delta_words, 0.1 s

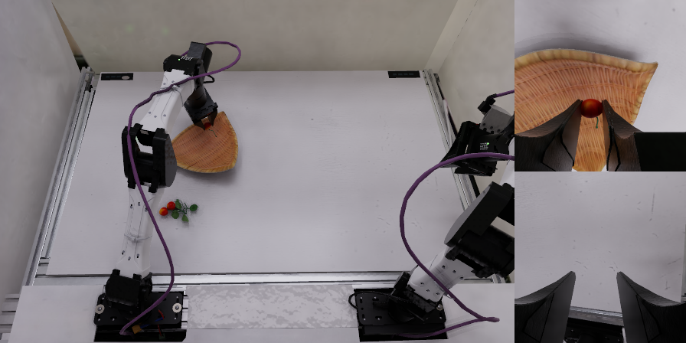R 459 782 480, -24 84 49, 93 35 -15, 45. L -154 892 694, -2 97 26, 87 -11 49, 23. Camera 963, 0 86 51, 100 1 0

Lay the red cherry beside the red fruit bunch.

R tipaway 0 open 1 L left 8 near 16 tipnear 4 tipleft 1 close 12
